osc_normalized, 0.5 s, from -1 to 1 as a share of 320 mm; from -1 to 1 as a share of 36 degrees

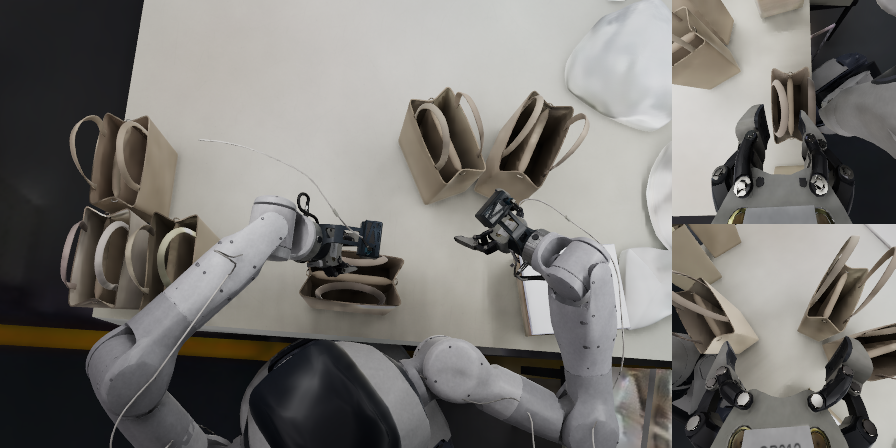R 252 -438 365, 76 33 -56, 40 -92 -1, 126. L 268 -166 403, -30 -52 -80, -86 51 0, 40. Camera 114 -61 1510, 20 -9 -97, -41 -91 0

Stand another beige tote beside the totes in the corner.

[0.000, 0.000, 0.000, 0.000, 0.000, 0.000, -1.00, -0.001, 0.001, -0.125, 0.000, 0.000, 0.000, 0.35]
